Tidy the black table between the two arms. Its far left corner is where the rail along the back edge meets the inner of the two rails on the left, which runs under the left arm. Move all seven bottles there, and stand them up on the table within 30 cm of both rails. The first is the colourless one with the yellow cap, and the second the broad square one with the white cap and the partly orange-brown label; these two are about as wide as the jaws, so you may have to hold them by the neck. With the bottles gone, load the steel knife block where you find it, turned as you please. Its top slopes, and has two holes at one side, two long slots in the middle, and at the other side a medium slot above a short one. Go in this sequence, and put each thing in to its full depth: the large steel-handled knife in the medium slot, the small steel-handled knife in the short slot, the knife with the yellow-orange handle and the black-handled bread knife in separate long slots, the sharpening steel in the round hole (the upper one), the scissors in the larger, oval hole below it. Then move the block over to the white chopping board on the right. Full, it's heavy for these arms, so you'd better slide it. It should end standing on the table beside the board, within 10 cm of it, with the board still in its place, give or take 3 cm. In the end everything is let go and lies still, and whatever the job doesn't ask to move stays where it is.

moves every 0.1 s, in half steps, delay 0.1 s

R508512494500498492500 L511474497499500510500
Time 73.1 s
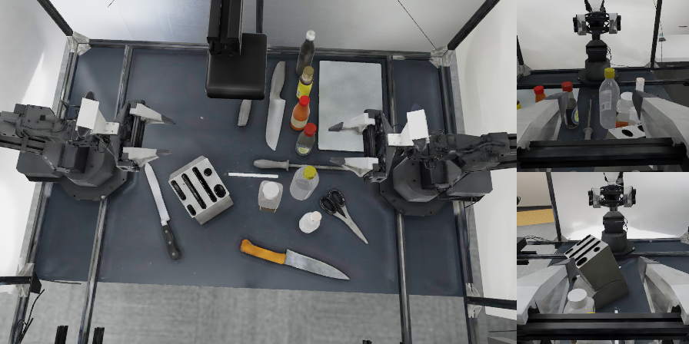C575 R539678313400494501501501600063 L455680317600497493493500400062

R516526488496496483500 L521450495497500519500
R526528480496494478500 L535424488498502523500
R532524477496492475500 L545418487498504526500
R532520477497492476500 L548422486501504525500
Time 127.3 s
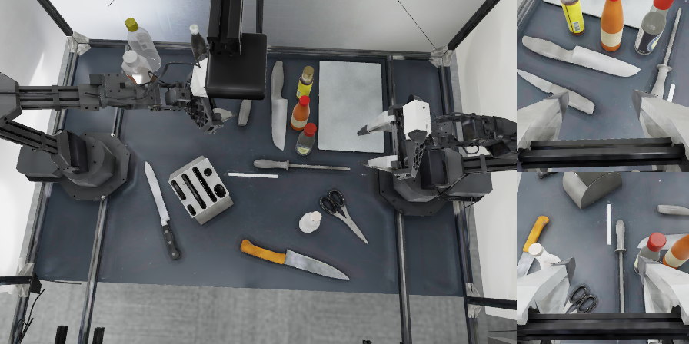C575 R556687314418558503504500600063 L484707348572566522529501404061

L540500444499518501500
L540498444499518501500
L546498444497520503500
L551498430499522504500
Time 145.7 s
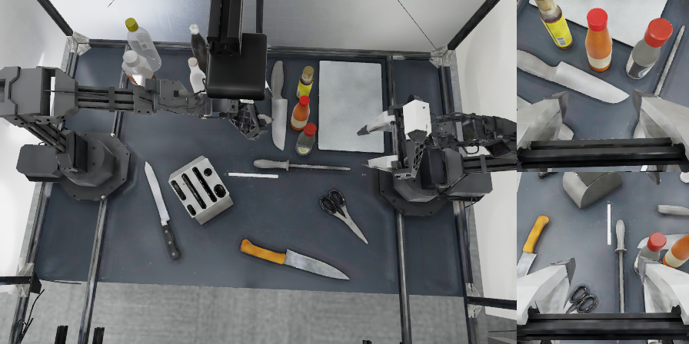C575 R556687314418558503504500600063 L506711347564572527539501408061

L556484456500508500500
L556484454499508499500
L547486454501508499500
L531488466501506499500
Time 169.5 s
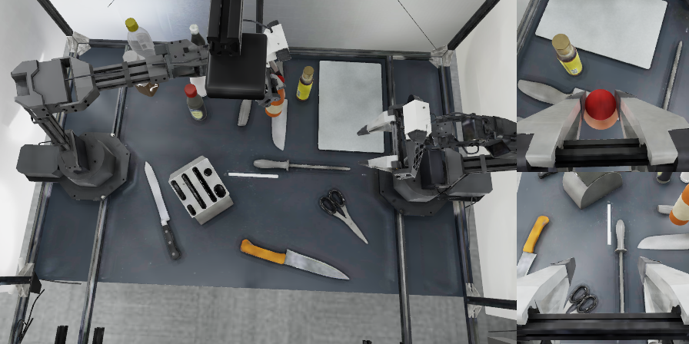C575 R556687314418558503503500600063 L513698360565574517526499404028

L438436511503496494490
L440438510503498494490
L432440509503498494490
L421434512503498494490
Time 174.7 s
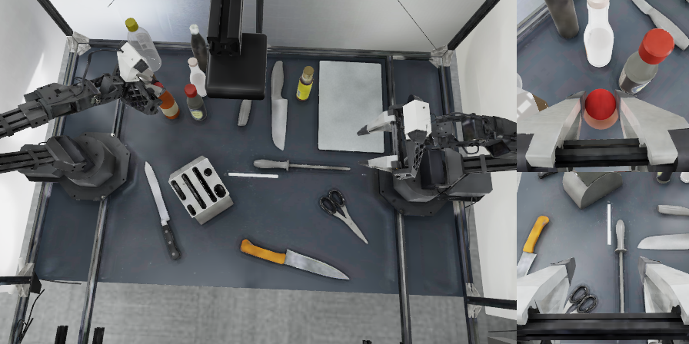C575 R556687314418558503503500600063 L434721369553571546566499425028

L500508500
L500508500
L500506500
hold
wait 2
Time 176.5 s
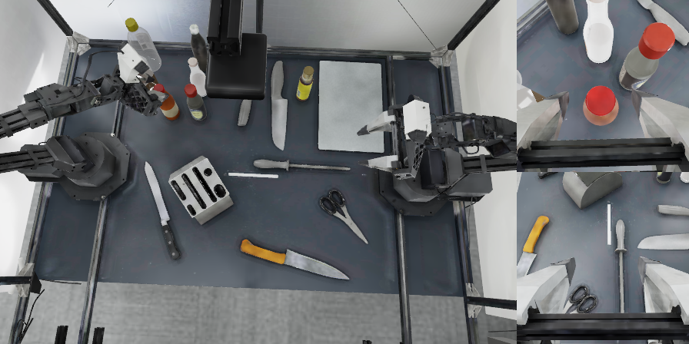C575 R556687314418558503503500600063 L433721367552573545566499425061

L480426474503502497500
L521446489504508496500
L558470504504510498500
L576484512504512498500
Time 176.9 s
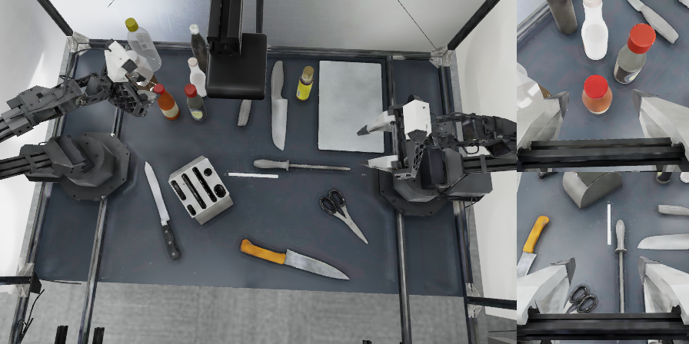C575 R556687314418558503503500600063 L432713364553573544565499424061

L583490513504514498500
L587490517504512496500
L590494520504510496500
L566490514504508496500
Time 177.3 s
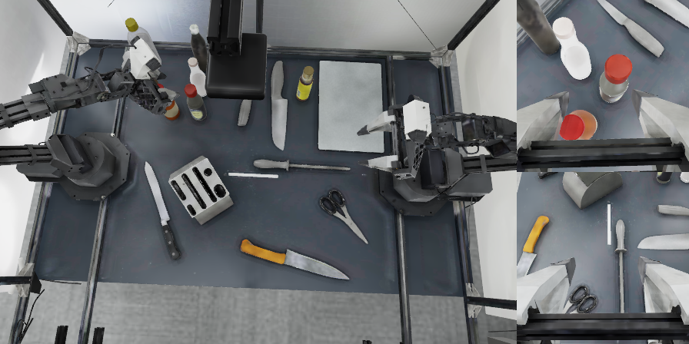C575 R556687314418558503503500600063 L445713365556573540559500419061

L564490515506508497500
L574488516504506496500
L587488517504508496500
L564488513503506497500
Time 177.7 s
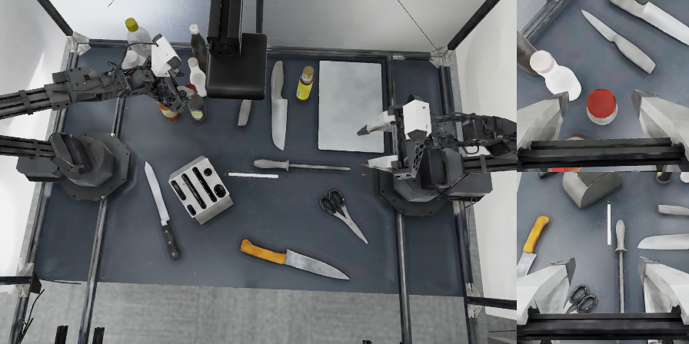C575 R556687314418558503503500600063 L457714367557572539556500417061

L566484514503504497500
L576482515
L587482514504504496500
L564482513506504497500
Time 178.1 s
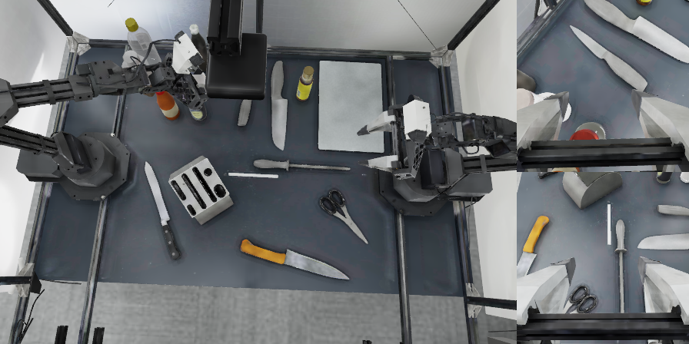C575 R556687314418558503503500600063 L468715369558573537554501416061

L564482513504504498500
L576480515
L587480514501504496500
L564482510501504496500
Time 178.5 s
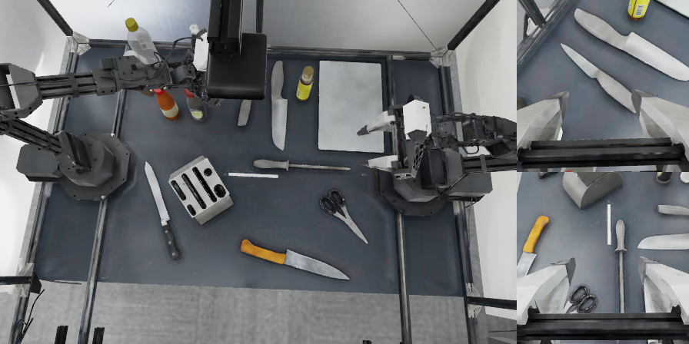C575 R556687314418558503503500600063 L480715371558573537552502415061

L566478511503506494500
L574478514504506496500
L587476514504508496500
L564476510503506497500
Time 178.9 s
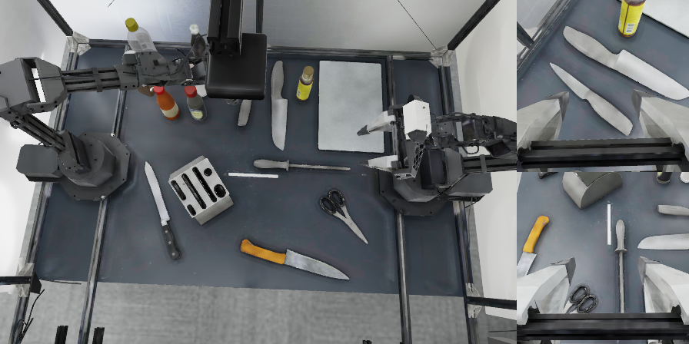C575 R556687314418558503503500600063 L492715373559573535550502413061

L564474510501508496500
L574476511501510496500
L586474513501510493500
L564472510501508493500
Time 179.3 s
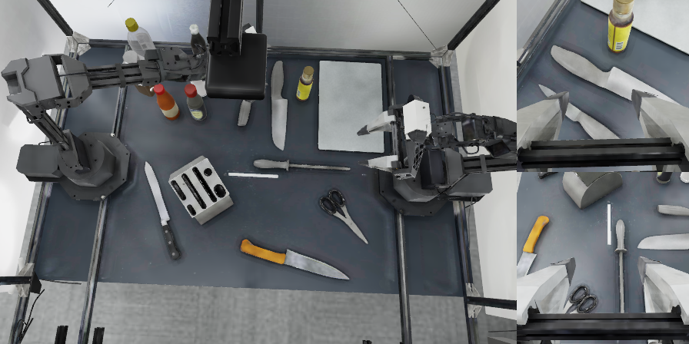C575 R556687314418558503503500600063 L503716374560574532545502411061

L564470510501508493500
L568468511501508493500
L570472510503508494500
L561468507503508494500
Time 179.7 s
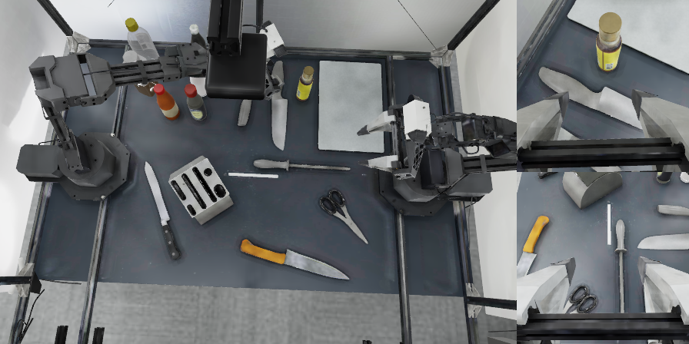C575 R556687314418558503503500600063 L514717376561574528541501409061

L540468504503506494500
L533472506501504493500
L529474507501502493500
L527474509501502493500
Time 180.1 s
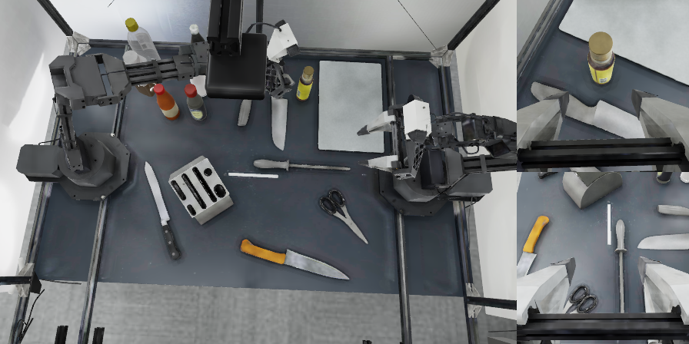C575 R556687314418558503503500600063 L521718377562575526538500408061

L524470509504502493500
L523470507504502493500
L520468508504502493500
L520470505504502493500
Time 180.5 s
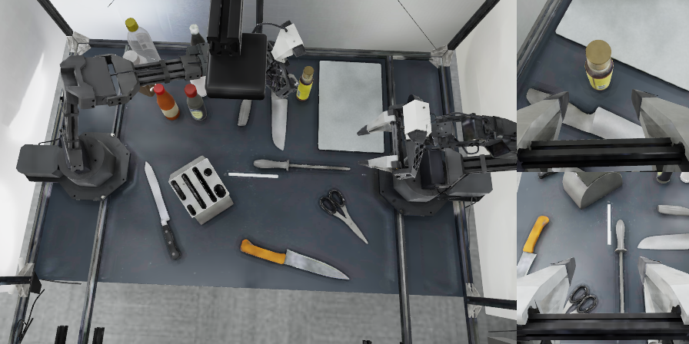C575 R556687314418558503503500600063 L524720377562575525538500407061

L520468508504502493500
L516466506504502493500
L510462504504502493500
L507460504504502493500
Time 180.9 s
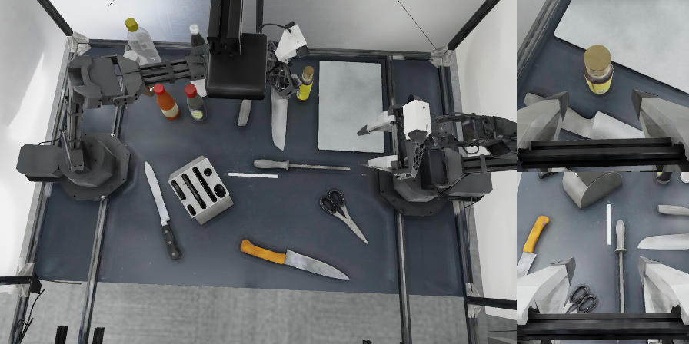C575 R556687314418558503503500600063 L526721378562575525537500407061

L507462504504502493500
L507462504504500493500
L506460505504500493500
L503464503504500493500
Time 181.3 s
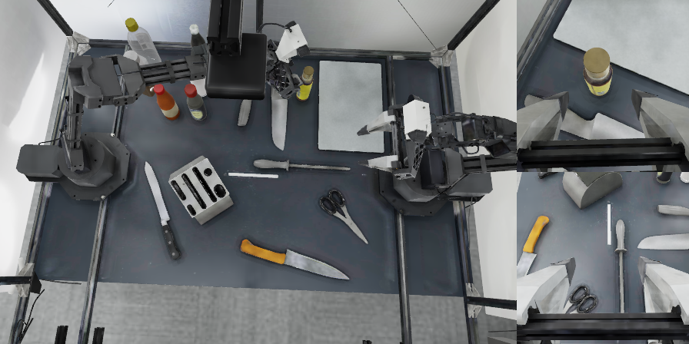C575 R556687314418558503503500600063 L527721378562574524537500407061

L501472501503500494500
L501474501
L501476499
L500486500
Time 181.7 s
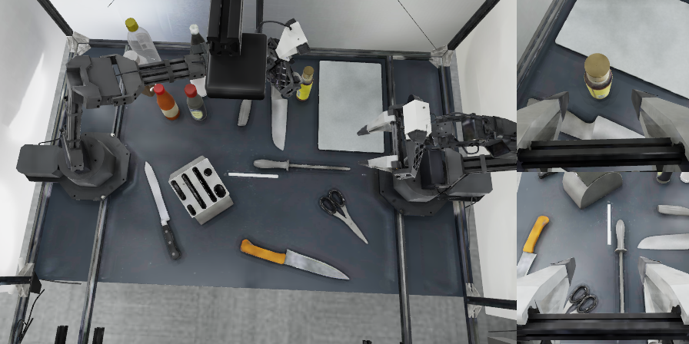C575 R556687314418558503503500600063 L527718378563573525537500407061

L501490501
L501496499
hold
hold
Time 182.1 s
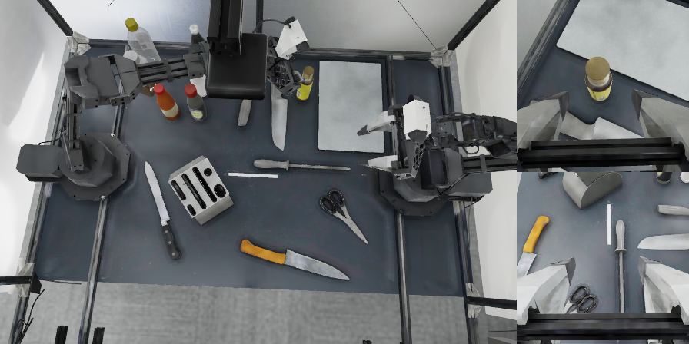C575 R556687314418558503503500600063 L527717378564572525537500407061

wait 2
L516518509
L529532516
L526538516
L523552513
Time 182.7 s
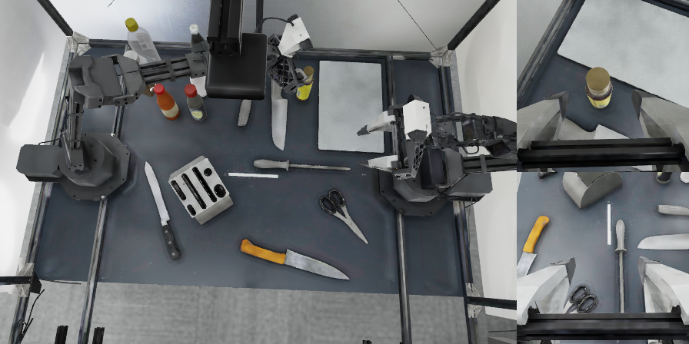C575 R556687314418558503503500600063 L530716380566571526537500407061

L525550514497500503500
L523552516
L516544512
L512540511
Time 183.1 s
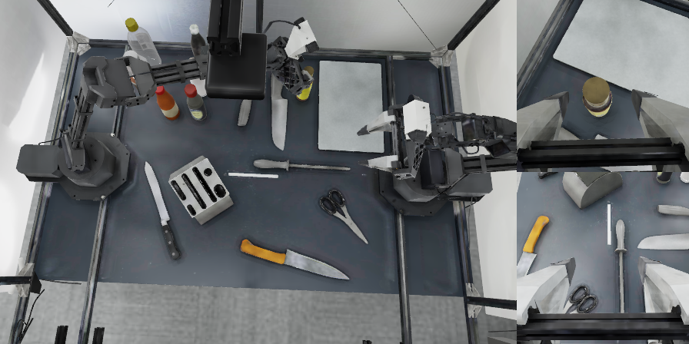C575 R556687314418558503503500600063 L534720381566571525536500407061

L510538512
L509540514
L509540511
L509538514
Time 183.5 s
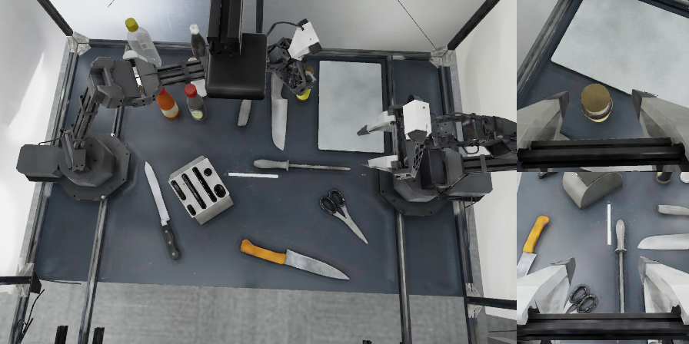C575 R556687314418558503503500600063 L536722382566571525536500407061

L509538514
L505534510
L500532508
L499526507
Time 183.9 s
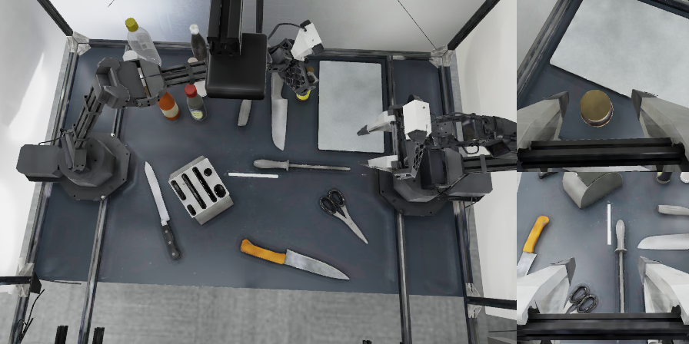C575 R556687314418558503503500600063 L538724382566571525536500407061

L499526507
L497528506499500504460
L497520506497500503460
L496512507499500501460
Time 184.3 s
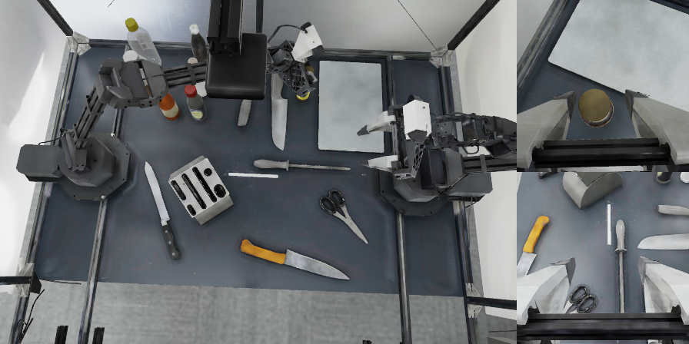C575 R556687314418558503503500600063 L538726382565572525536500407038

L496508507499498501471
L497508506500498503473
L497508503499498501473
L496506502499500501473
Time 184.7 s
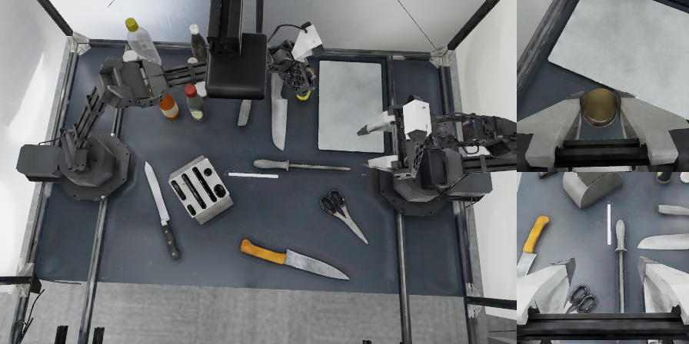C575 R556687314418558503503500600063 L538727383565572525536499407028

L496506502
L497504503
L497504500
L497504500
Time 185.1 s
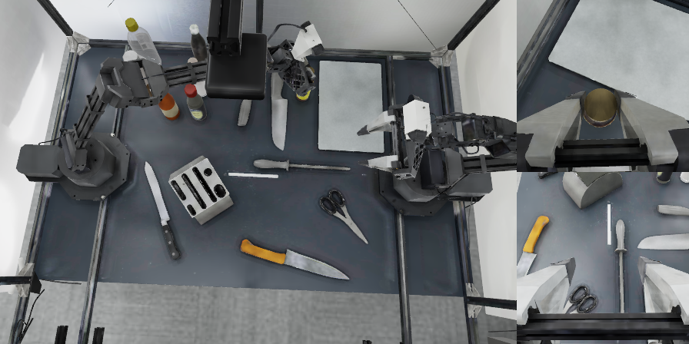C575 R556687314418558503503500600063 L538727383565572524536499407028

L497504500
L497504500
L497504500
hold
L499504501
L499478501
L499454499
L496414499503498500490
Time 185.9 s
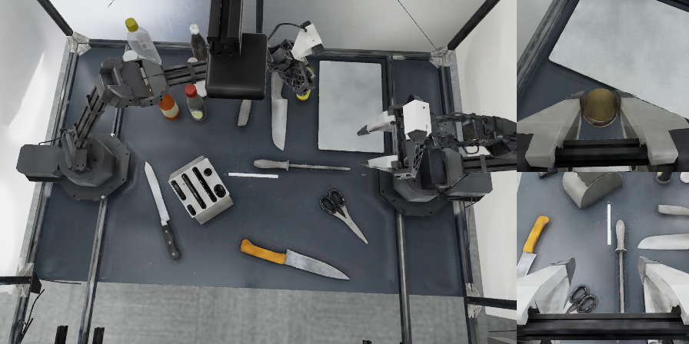C575 R556687314418558503503500600063 L538727383564573524536499407028

L498378496
L474352479505492491490
L444336463505486486490
L457366464506490484490
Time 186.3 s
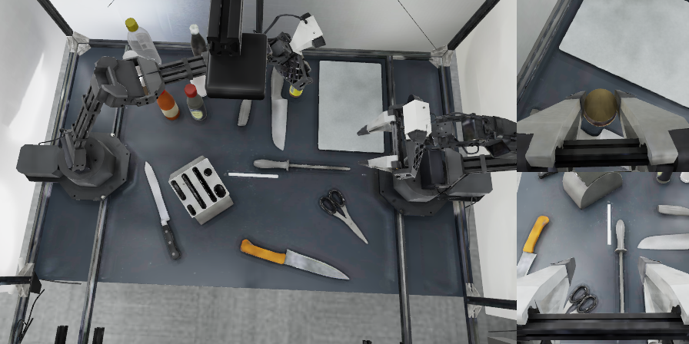C575 R556687314418558503503500600063 L534721384558577525539501408028

L448388450505490488490
L431396439504486490490
L410384429504482490490
L405376429505482488490
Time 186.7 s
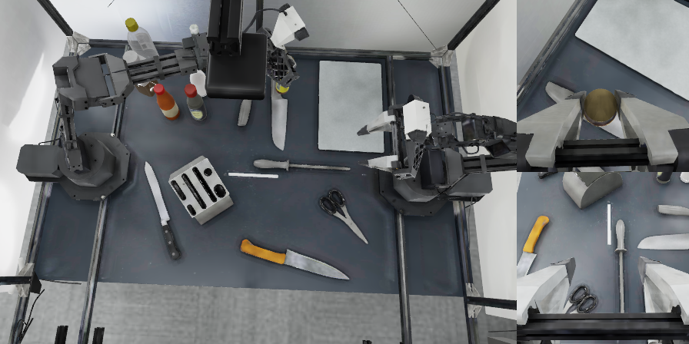C575 R556687314418558503503500600063 L520705378556576533550501413028

L415394439505486491490
L427414447504488493490
L433426452504488493490
L454442461502492491490
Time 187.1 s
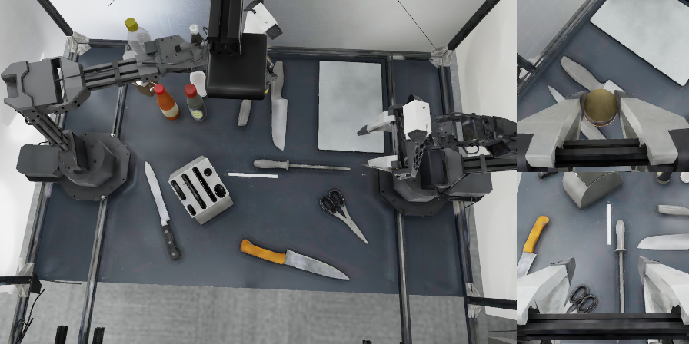C575 R556687314418558503503500600063 L506694371553575540558502418028

L454446461502492491490
L444450460504490493490
L433450455503488494490
L452456464503492494490
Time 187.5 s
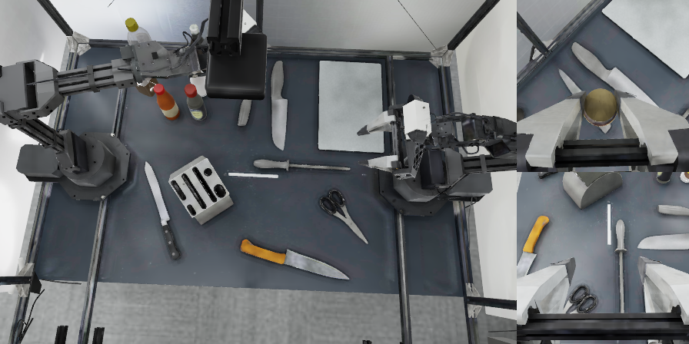C575 R556687314418558503503500600063 L494688366550574545565502424028

L449462464503492494490
L440472465503490494490
L429470459503488494490
L449472467503492494490
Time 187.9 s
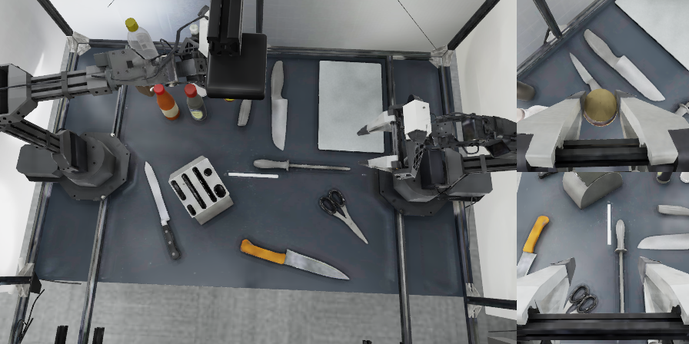C575 R556687314418558503503500600063 L485685362547574548570502429028

L448482468504492496490
L439488469504488496490
L429490462501486496490
L449488470501492496490
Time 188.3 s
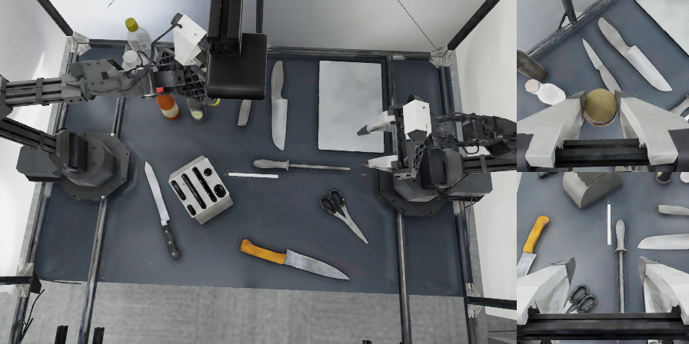C575 R556687314418558503503500600063 L473683357543573552576502435028

L449494473503490497490
L442498472503488497490
L430500466503488497490
L449496473503492497490
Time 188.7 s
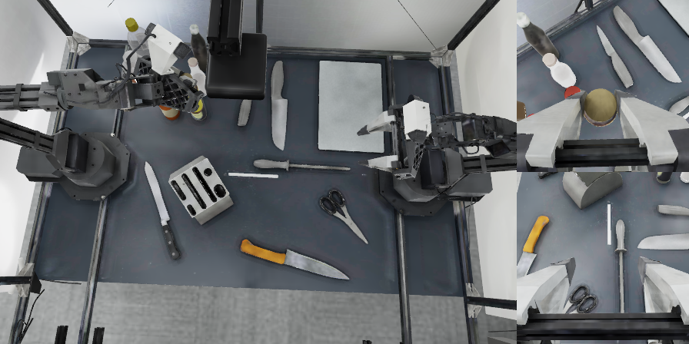C575 R556687314418558503503500600063 L460683352539573556582502442028

L449500475504490498490
L441502473504488498490
L431504469504488498490
L449502475503492500490
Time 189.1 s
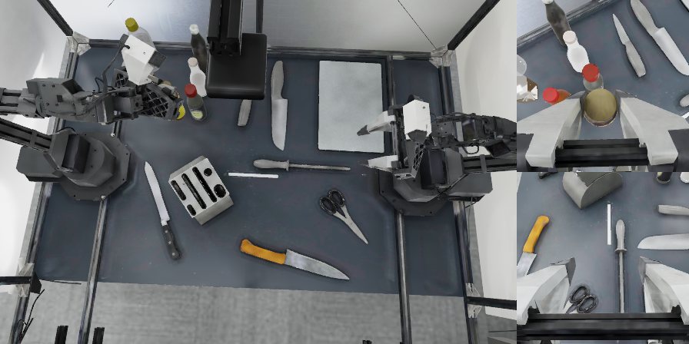C575 R556687314418558503503500600063 L448684348534573560586502449028

L449502478503490500490
L441506479503486500490
L431510475504486498490
L451506482504490498490
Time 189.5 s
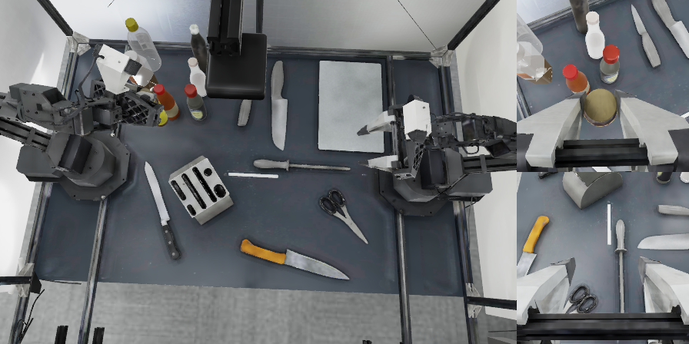C575 R556687314418558503503500600063 L438685345530573562589501455028

L452516494504488501490
L446526505504482501490
L435534511504480501490
L456524506504486501490
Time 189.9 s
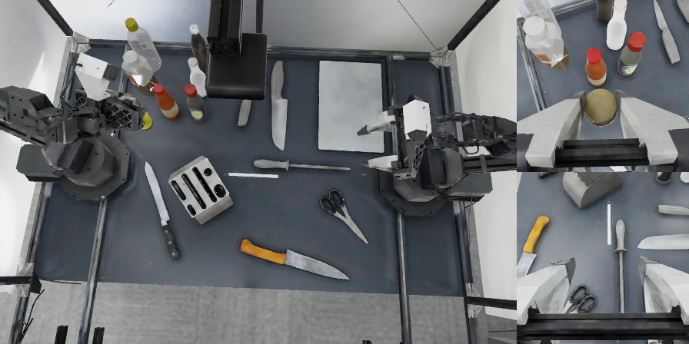C575 R556687314418558503503500600063 L426689344524573565594501465028

L470530521504486501490
L475540537504484501490
L471548549504480501490
L479536538504484501490
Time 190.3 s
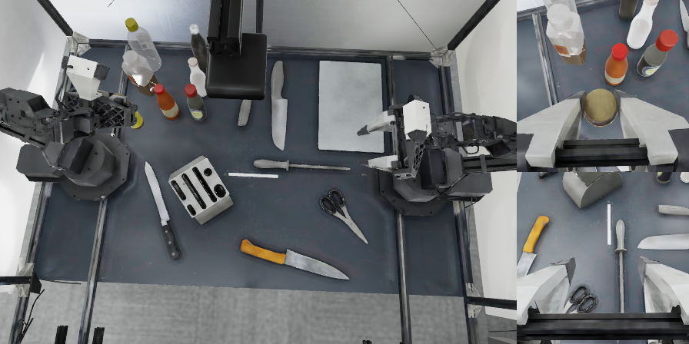C575 R556687314418558503503500600063 L418696348517572567597501474028

L489538542504488501490
L494542551504490501490
L490550564503484503490
L495536550504488504490
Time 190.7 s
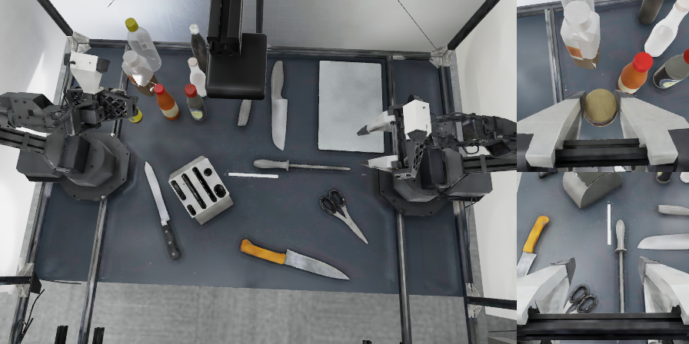C575 R556687314418558503503500600063 L414703356512572568599500483028

L497538548504490504490
L498546552504492504490
L496550558503488503490
L498532541502492504490
